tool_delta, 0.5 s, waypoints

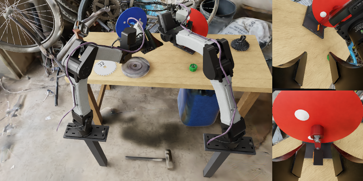R 227 651 919, 68 18 71, 73 0 -69, 59. L 71 680 846, 74 18 64, 55 -71 -44, 52. Camera 1332, -5 78 62, 100 6 0

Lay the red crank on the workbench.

R505500499501501502500 L500500500500500500501
